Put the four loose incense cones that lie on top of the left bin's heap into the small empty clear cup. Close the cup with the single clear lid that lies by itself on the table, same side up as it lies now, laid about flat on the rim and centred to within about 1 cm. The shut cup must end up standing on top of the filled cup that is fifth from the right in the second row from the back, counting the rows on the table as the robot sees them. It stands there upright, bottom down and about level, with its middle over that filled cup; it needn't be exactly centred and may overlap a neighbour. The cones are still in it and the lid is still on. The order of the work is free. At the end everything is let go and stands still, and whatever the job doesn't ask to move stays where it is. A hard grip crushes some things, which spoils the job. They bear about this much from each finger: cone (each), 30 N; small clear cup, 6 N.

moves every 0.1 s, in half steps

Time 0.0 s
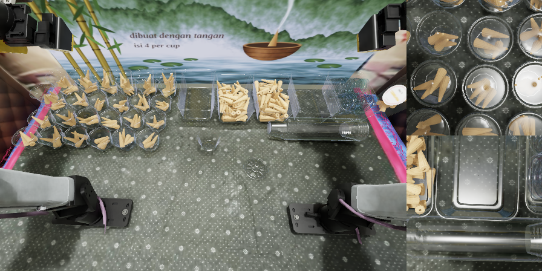C559 R590561336498589546600503500094 L414563341499586551600501500094

R483514507496486495460
R467526514495470491460
R455540522492456488460
R451544525491450484465
R452544527491450484475
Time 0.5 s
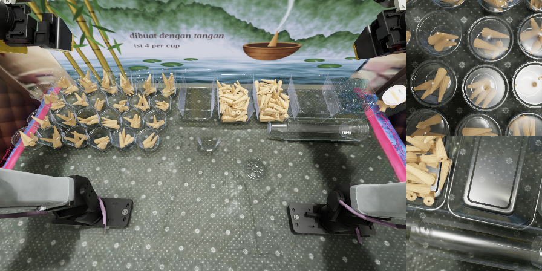C559 R585566338494591542599499517029 L414563341499586551600501500094

R452542527493448483492
R451542525493448483500
R451542525492448481500
R451544524492448481500
R453544523490448482500
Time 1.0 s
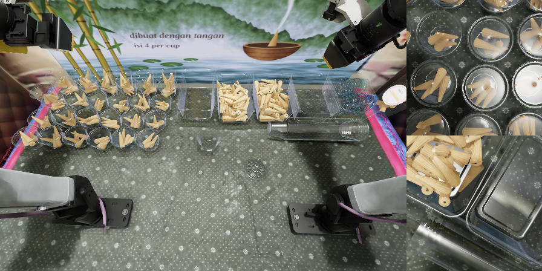C559 R574574344490593534587492548021 L414563341499586551600501500094

R453546523490448482500
R453546523491446484500
R452544521491446484500
R452542521491446484500
R451542519491446484500
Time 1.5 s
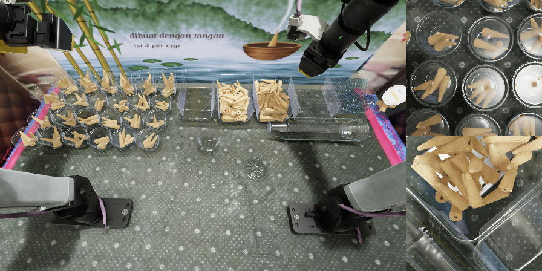C559 R564584348489597524566489575021 L414563341499586551600501500094

R450538522493446483500
R451532524495446483500
R451530525495446485500
R451532524493446483500
R453534523491446484500
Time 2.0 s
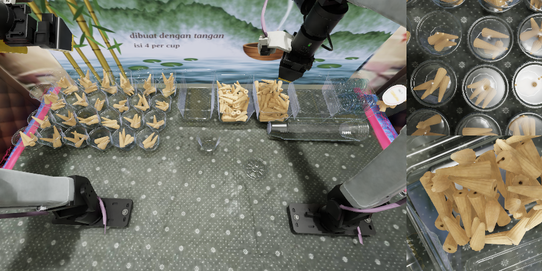C559 R554593353492599515536489592021 L414563341499586551600501500094

R452536521491444484500
R453536517488444483500
R454538512488444483500
R455538512488444483500
R459542504486446481500
